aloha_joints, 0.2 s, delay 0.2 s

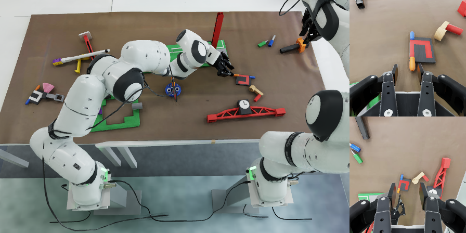R joints -15 -19 1 -119 1 99 73, 444 -507 317, -1 1 -100, -100 -7 1, 40. L joints -40 51 -17 -78 -56 148 99, 493 -280 25, -12 -76 -64, -99 14 1, 40. Camera -249 16 1089, 42 0 -91, -2 -100 -1
[-0.701, 0.893, -0.297, -1.354, -0.986, 2.577, 1.720, 0.46, -0.268, -0.336, 0.023, -2.069, 0.011, 1.732, 1.271, 0.45]

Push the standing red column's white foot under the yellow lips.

[-0.669, 0.806, -0.306, -1.457, -0.999, 2.568, 1.740, 0.46, -0.221, -0.180, 0.032, -2.072, 0.210, 1.802, 1.229, 0.43]
